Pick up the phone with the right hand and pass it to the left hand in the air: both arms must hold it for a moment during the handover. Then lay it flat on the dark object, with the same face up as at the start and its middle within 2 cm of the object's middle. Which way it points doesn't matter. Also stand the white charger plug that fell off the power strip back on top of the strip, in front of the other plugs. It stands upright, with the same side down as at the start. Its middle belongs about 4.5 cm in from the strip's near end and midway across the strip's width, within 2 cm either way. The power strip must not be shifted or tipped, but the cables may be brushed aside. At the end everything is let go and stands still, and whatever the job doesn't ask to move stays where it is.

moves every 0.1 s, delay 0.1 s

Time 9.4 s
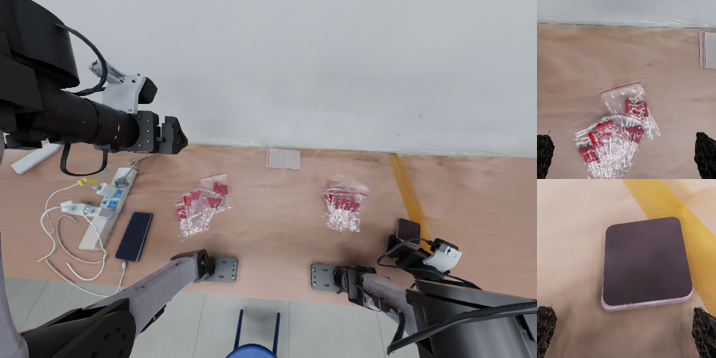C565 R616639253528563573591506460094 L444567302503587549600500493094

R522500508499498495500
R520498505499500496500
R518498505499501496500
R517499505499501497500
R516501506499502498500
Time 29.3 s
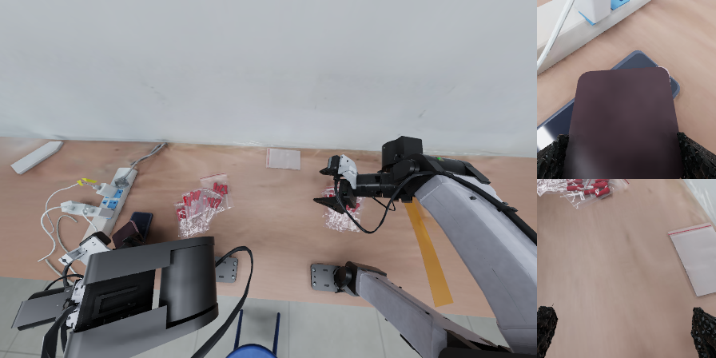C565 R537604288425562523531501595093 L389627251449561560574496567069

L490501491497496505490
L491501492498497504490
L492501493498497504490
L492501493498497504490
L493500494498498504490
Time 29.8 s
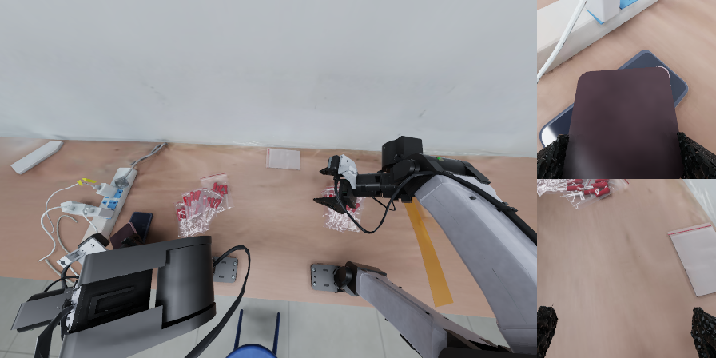C565 R537604288425562523531501595093 L388628251448561559573497568069

L494499495498499504490
L496498497499499503490
L498499499
hold
hold
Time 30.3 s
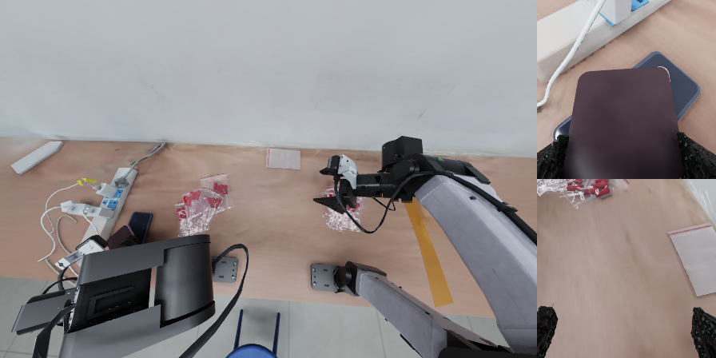C565 R537604288425562523531501595093 L387628249444560557572500570069

hold
L498507506
L496513510
L496514511
L495513510
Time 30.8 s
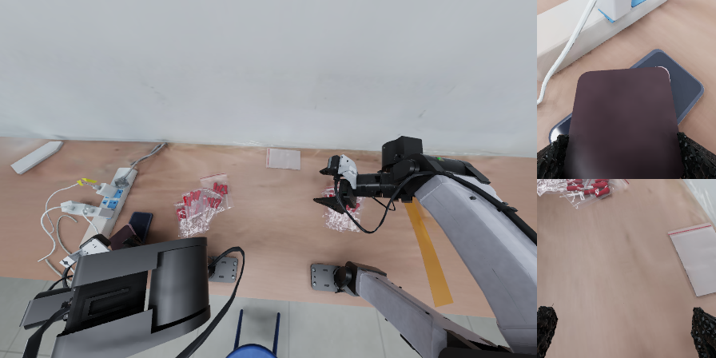C565 R537604288425562523531501595093 L387632251445561557572499569069

L492508506
L491507505
L493507505
L494504504
L495504504
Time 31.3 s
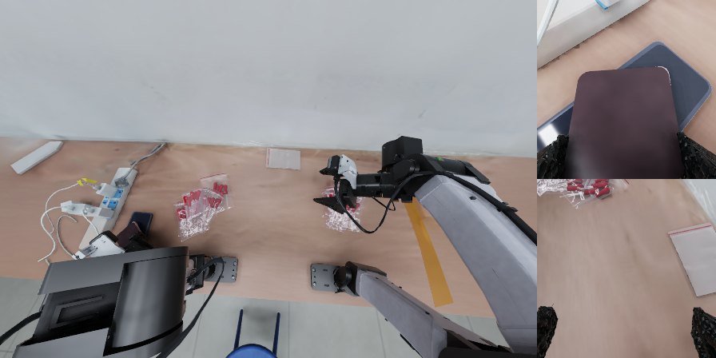C565 R537604288425562523531501595093 L386636253445561557571499570069

L495505503
L496507504
L497506503
L497502503
L497500503
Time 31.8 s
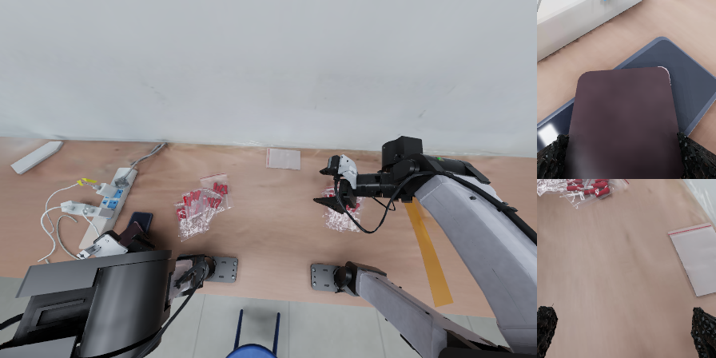C565 R537604288425562523531501595093 L385638253444561557571500570069

L498500503
L500501503
L500501503
L501501502
hold
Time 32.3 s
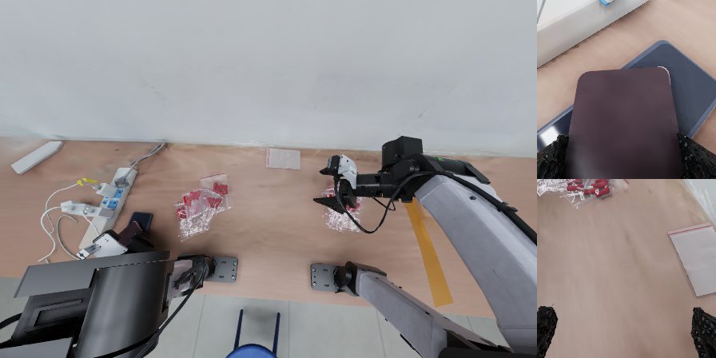C565 R537604288425562523531501595093 L384638254444560557572501570069

hold
hold
L500500500500500500517
L500500500500501500517
L500500500500501499512
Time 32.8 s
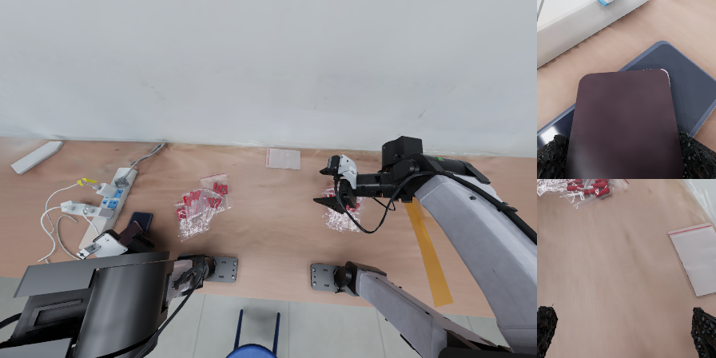C565 R537604288425562523531501595093 L384637254443560557571501570079

L502502501
L502502501
L502502501
L500486501
L499469501
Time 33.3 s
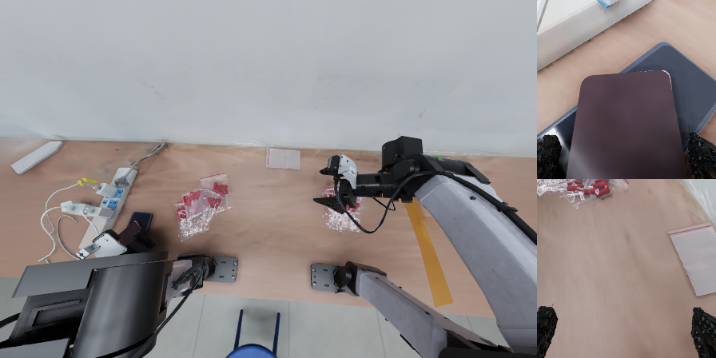C565 R537604288425562523531501595093 L384638254444560557571500570085

L491449501
L487440502499502498500
L483446503498503493500
L481453503497503489500
L474463502495503487500
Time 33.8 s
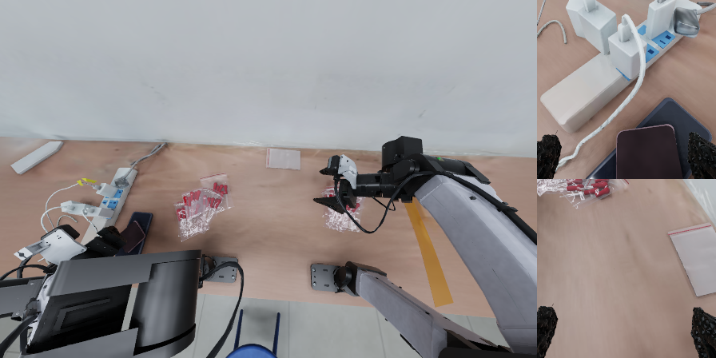C565 R537604288425562523531501595093 L373611254442558558573506568085

L468471500494503486500
L467483499493503488500
L469491498492503490500
L472496498492503491500
L469498498492503492500
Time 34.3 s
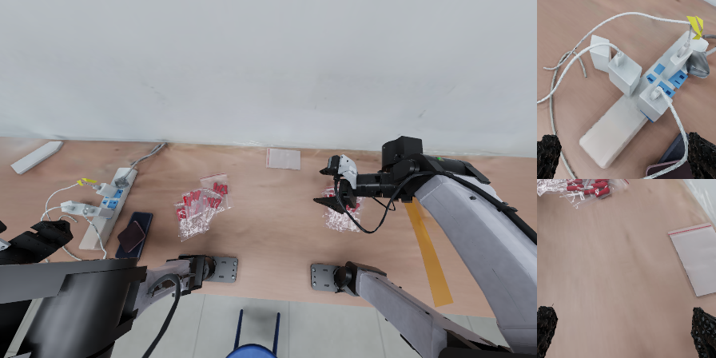C565 R537604288425562523531501595093 L356600256451565558577501564085

L466498497493503493500
L468499497493503494500
L480502497494502495500
L486504498494502495500
L488504498495502495500
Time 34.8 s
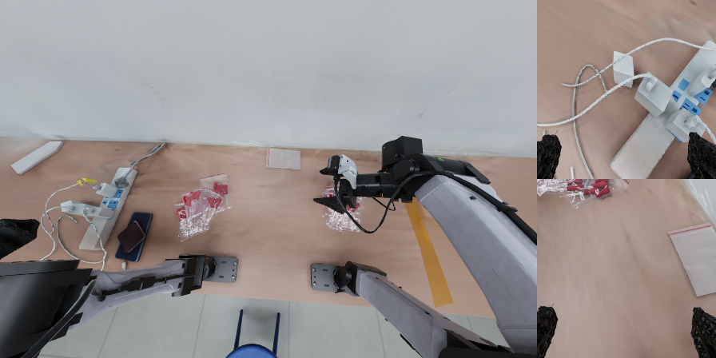C565 R537604288425562523531501595093 L342598256456570556579500561085

L485504498495501496500
L487505497495501496500
L492506497496501496500
L493505497496501497500
L494505497496501497500
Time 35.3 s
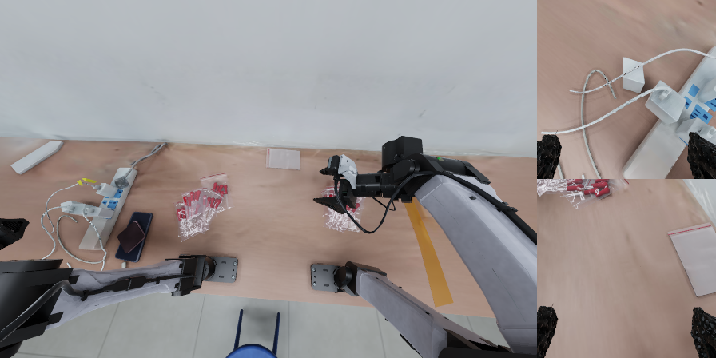C565 R537604288425562523531501595093 L335597256458571556580500560085

L494505498496501497500
L494505498496501497500
L495505498496501497500
L498506497496501498500
L500506497496500498500
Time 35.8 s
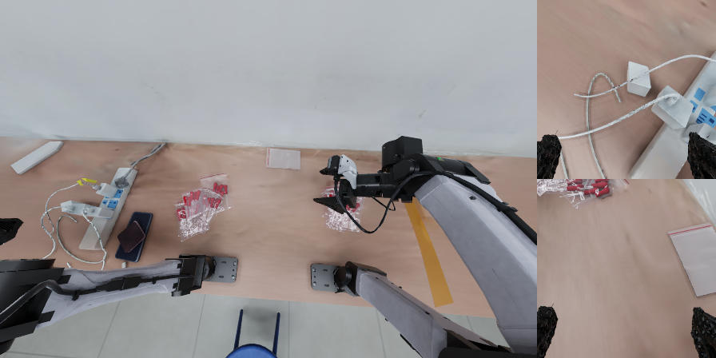C565 R537604288425562523531501595093 L332597256459572556580500560085

L502506497497500498500
L502506497497500498500
L502506498497500498500
L502506497497500498500
L502505498497500498500
L501504498
